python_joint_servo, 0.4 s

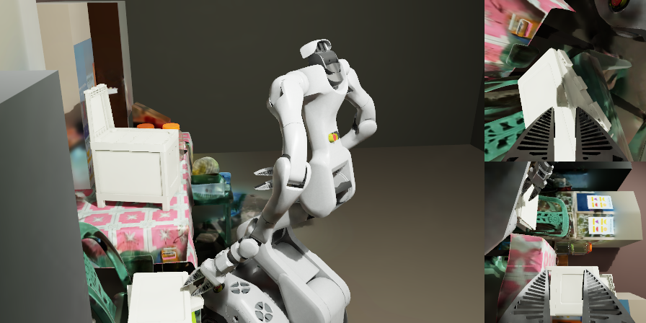R joints -95 -46 -22 -88 -88 33 -52, 148 -45 128, 44 90 0, 0 1 100, 61. L joints 119 36 8 -86 33 15 17, 64 496 -125, 66 28 -70, -64 -28 -72, 38. Base. Camera -1025 1551 945, 58 -74 -34, -78 -62 0
right.servo_j([-1.662, -0.809, -0.383, -1.531, -1.538, 0.569, -0.907])
right.gripper.move(0.061)
left.servo_j([2.083, 0.626, 0.136, -1.494, 0.580, 0.271, 0.294])
left.gripper.move(0.038)
base.move(0.000, 0.000, 0.000)

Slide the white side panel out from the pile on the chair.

right.gripper.move(0.062)
left.servo_j([2.089, 0.586, 0.171, -1.491, 0.606, 0.287, 0.337])
left.gripper.move(0.040)
